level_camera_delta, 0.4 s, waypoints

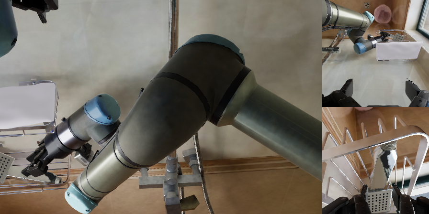R -345 1120 743, -71 70 -5, -11 -18 -98, 45. L -223 497 598, -4 89 46, -100 0 -8, 87. Camera 1167, 0 76 64, 100 0 0

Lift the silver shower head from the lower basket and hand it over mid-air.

R486526501502499499499
